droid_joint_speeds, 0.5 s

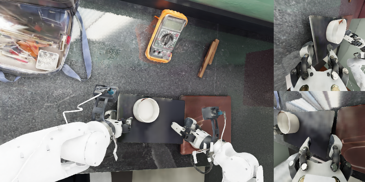R joints -100 -29 107 -127 -8 24 69, 364 -288 65, 44 37 -82, 7 -92 -38, 62. L joints 11 -56 1 -109 -54 36 -9, 372 -72 64, 20 -68 -70, -4 -72 69, 42. Camera 438 245 840, 3 -42 -91, 6 -90 42

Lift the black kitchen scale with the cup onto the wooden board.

[-0.31, 0.02, 0.54, 0.48, 0.18, -0.67, 0.17, 0.50, 0.08, -0.68, -0.08, 0.40, -0.13, 0.24, 0.31, 0.67]
